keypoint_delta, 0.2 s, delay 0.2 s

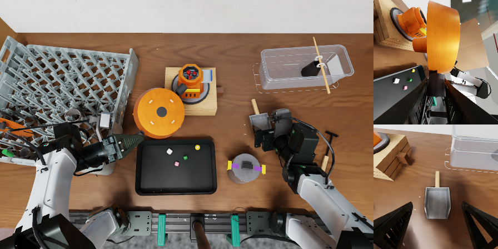R 273 720 247, -15 62 77, 98 0 19, 89. L -135 592 167, 91 15 39, 27 -92 -29, 24. Camera 789, 0 94 33, 100 0 0

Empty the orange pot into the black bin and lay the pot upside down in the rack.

R500500500496499499504500501 L468480530485530527498486508
